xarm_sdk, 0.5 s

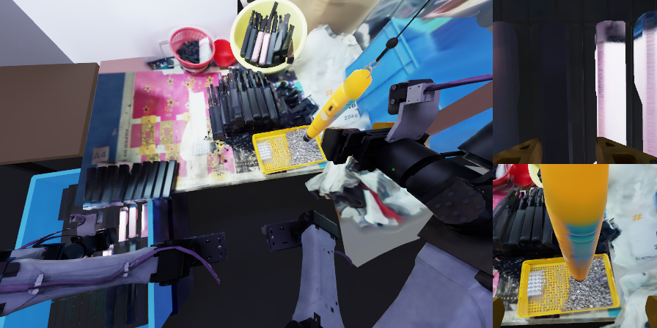R 188 -217 303, 84 -2 -54, -2 -100 1, 93. L 104 506 -159, 36 -2 -93, 4 -100 4, 32. Camera 51 36 565, 34 -12 -93, -16 -98 8
right.set_servo_cartesian([188.2, -217.0, 303.0, 178.7, -57.0, 0.2])
right.set_gripper_position(850)
left.set_servo_cartesian([103.9, 505.8, -158.5, 177.6, -21.2, 3.1])
left.set_gripper_position(290)

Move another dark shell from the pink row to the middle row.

right.set_servo_cartesian([188.2, -216.9, 303.1, 178.7, -57.0, 0.2])
left.set_servo_cartesian([104.8, 511.6, -154.4, 178.6, -21.9, 2.5])
left.set_gripper_position(285)
